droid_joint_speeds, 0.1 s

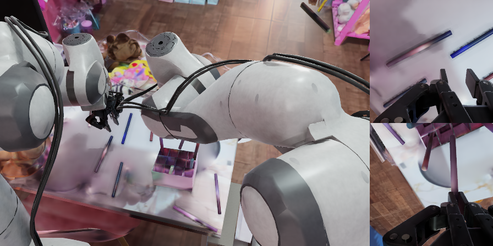R joints 15 10 22 -120 -26 133 75, 515 66 208, 26 -13 -96, 39 92 -2, 9. L joints 14 7 -4 -137 -6 143 130, 499 321 117, 2 -7 -100, 89 -46 5, 31. Camera -89 -66 969, 60 15 -79, 24 -97 0

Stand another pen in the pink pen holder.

[0.15, -0.30, 0.11, -0.36, -0.53, 0.22, 0.25, 1.00, -0.18, 0.16, 0.35, -0.08, 1.29, 0.66, -0.77, 0.65]
